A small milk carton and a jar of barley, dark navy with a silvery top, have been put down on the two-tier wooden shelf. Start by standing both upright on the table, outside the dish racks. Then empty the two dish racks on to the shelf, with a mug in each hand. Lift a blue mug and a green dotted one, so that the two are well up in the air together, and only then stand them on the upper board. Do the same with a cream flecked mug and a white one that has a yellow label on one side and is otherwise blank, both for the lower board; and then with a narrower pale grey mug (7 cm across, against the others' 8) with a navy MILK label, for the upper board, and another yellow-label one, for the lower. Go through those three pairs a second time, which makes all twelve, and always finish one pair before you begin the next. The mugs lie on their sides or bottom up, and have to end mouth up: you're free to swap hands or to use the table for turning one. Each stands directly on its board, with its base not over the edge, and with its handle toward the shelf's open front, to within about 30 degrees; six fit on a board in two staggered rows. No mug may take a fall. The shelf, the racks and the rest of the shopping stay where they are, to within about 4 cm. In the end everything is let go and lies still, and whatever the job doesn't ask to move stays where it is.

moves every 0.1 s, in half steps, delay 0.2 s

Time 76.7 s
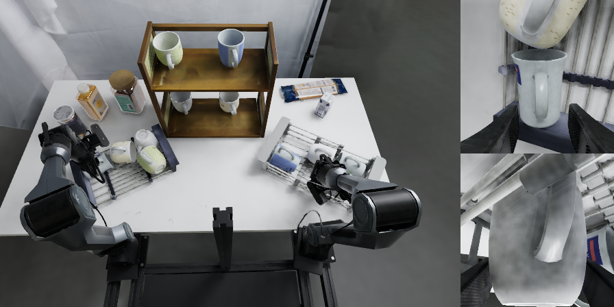C561 R597706340560577524462500593074 L382694349488596525557527422040

R502402508514514505490
R491382512521516511490
R477376513525516522490
R453400509524516531490
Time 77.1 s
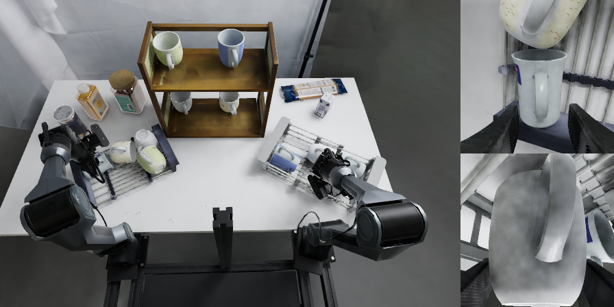C561 R596698341558578523468495595074 L382694349488596525557527422040

R436426504524514537490
R420454499522512541490
R410468497521512543490
R406478496521514543490
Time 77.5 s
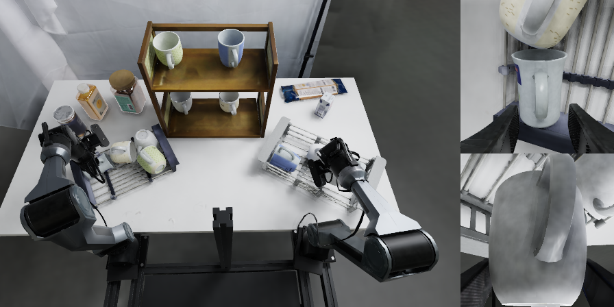C561 R589685343547584527479481596074 L382694349488596525557527422040

R404482498519514545490
R430482500516512533490
R428482500514512533490
R422482497512512535490
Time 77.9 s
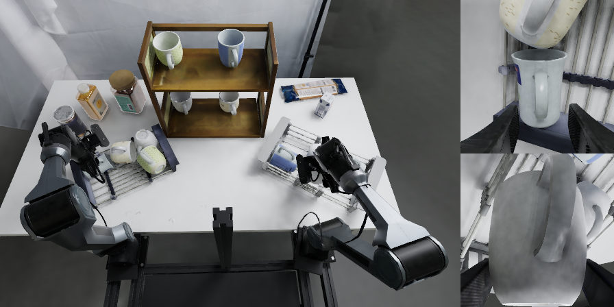C561 R575684341530590530491471595074 L382694349488596525557527422040

R428480498512510533490
R422478493510512535490
R416476491510512537490
R420476491508512537490
